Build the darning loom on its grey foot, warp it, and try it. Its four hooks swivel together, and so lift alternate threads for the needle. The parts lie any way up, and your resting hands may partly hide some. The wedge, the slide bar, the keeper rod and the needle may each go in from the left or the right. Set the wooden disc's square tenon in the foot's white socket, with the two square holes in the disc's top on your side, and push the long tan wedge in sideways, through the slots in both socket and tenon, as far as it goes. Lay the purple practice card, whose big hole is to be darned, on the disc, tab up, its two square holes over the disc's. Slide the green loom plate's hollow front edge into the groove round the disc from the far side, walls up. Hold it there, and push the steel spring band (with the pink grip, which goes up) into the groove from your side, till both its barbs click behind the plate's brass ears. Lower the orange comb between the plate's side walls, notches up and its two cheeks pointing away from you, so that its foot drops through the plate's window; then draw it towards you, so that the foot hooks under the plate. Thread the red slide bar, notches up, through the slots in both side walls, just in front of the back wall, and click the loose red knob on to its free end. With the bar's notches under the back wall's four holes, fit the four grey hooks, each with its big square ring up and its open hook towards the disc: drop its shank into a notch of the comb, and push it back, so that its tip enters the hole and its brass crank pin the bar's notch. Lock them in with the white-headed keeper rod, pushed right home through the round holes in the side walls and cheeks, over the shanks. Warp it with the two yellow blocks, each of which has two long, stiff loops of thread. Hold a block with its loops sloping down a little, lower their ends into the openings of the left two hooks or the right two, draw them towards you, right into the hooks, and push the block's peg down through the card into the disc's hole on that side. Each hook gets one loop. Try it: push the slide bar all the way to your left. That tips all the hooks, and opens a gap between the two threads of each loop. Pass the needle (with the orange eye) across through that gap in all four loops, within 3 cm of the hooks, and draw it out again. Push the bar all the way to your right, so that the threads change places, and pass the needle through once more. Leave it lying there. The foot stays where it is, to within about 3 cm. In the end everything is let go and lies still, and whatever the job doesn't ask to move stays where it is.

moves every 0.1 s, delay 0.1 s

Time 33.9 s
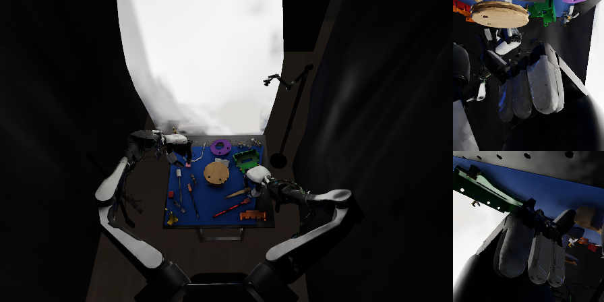C558 R523798381424559475532501405018 L454763396556530423581500559018

R499502499499499499484
R500502499500499499486
R500502498500500499486
R501502498499500499486
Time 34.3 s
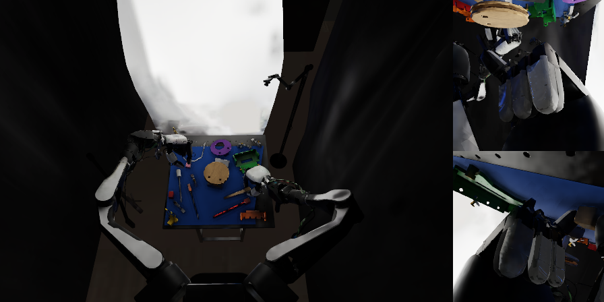C558 R523798381424560475532502405017 L454763396556530423581500559018

R501493497
R501485497
R502478500
R502472504
